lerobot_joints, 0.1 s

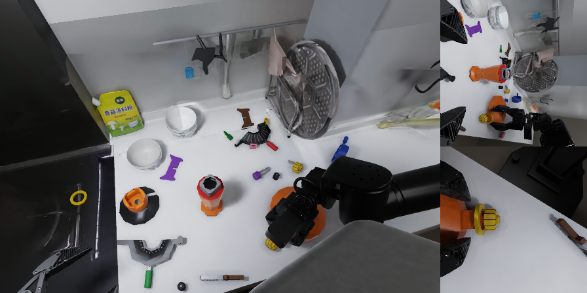R joints -81 -59 101 -142 -3 51 65, 281 -138 41, -7 14 -99, 86 51 1, 57. L joints 30 18 53 -139 25 32 -88, 281 280 224, 48 -84 -27, -87 -49 -1, 92. Camera 143 81 766, 54 -15 -83, -26 -97 0
{"right_j1.pos": -80.6, "right_j2.pos": -58.8, "right_j3.pos": 100.8, "right_j4.pos": -142.2, "right_j5.pos": -2.6, "right_j6.pos": 50.8, "right_j7.pos": 64.9, "right_grip.pos": 62, "left_j1.pos": 29.7, "left_j2.pos": 17.9, "left_j3.pos": 52.7, "left_j4.pos": -138.6, "left_j5.pos": 25.2, "left_j6.pos": 31.9, "left_j7.pos": -87.5, "left_grip.pos": 100}

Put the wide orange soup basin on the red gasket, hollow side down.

{"right_j1.pos": -80.3, "right_j2.pos": -58.4, "right_j3.pos": 101.0, "right_j4.pos": -142.0, "right_j5.pos": -2.5, "right_j6.pos": 50.8, "right_j7.pos": 64.7, "right_grip.pos": 18, "left_j1.pos": 29.7, "left_j2.pos": 17.9, "left_j3.pos": 52.7, "left_j4.pos": -138.6, "left_j5.pos": 25.2, "left_j6.pos": 31.9, "left_j7.pos": -87.5, "left_grip.pos": 100}
